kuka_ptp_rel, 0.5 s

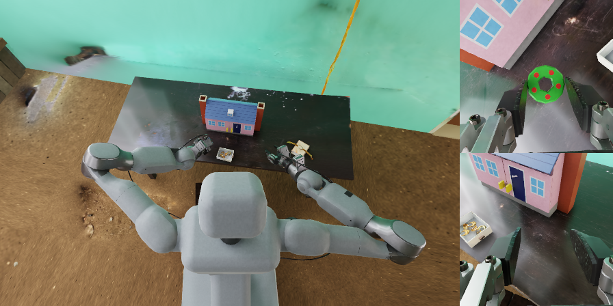R joints 50 -6 -104 135 79 -13 16, 456 -202 190, 78 38 -50, 43 -90 0, 50. L joints -42 -44 106 -113 -78 16 -28, 561 120 76, 68 -26 -68, -67 -59 -45, 37. Camera -142 7 1274, 47 -1 -88, 0 -100 1

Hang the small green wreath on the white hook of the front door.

R: GRIP(50.4)
L: PTP_REL {A1 7.60, A2 -6.48, A3 0.78, A4 0.97, A5 17.51, A6 -3.02, A7 -15.29}
L: GRIP(29.8)
